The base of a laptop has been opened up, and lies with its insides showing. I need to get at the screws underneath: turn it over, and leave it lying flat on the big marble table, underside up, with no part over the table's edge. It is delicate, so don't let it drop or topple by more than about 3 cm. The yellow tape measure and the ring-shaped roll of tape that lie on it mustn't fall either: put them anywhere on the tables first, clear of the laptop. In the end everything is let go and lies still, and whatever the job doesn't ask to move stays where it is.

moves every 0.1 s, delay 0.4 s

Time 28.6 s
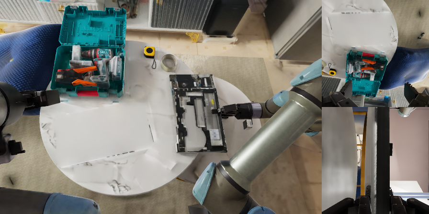C567 R579737340400500492500400500027 L439618299491588546402500481087

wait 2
R500494500
R500489500
R500484500
R500484500
R500489500
R499495500
R499500499
hold
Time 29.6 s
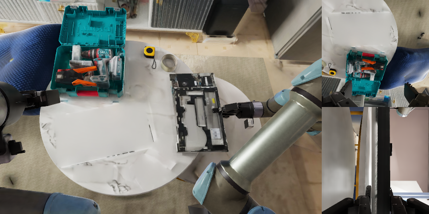C567 R579732340400500492500400500027 L439618299491588546402500481087

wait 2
R500493500500500499490
R500487500500500498490
R499474500501500490490
R498466500502500484490
R495451500502500474490
R494444500503500469490
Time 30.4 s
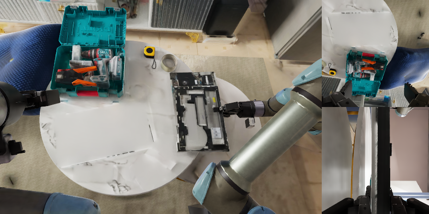C567 R579728340400502493498400500027 L439618299491588546402500481087

R491439499503502463490
R491441500503503462490
R489447500501510463490
R490453501500515464490
R489462500498521468490
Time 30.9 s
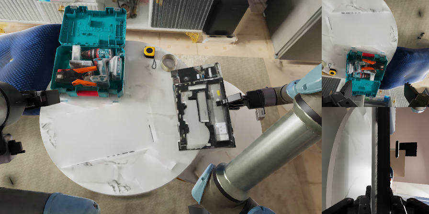C567 R577706340411546494454411497027 L439618299491588546402500481087

R489468501497524469490
R489476500494527473490
R489479500493529475490
R490484500491532479490
R489487500491533481490
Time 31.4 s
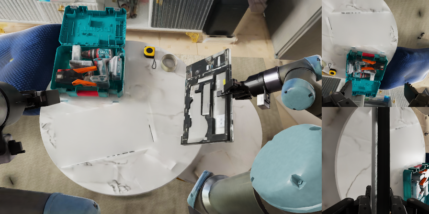C567 R572687340449585511417448519027 L439618299491588546402500481087

R489492500490535484490
R489492502490535486490
R489495501490536490490
R488496501490536492490
R487497500492538495490
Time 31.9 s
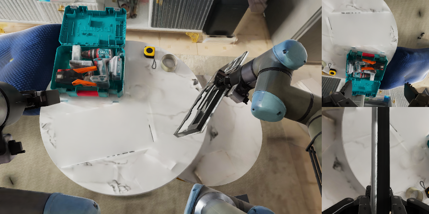C567 R567681339482598513424478562027 L439618299491588546402500481087

R486498501493539496490
R486499500494539498490
R486499500494539499490
R486499500494538500490
R486499500493539501490
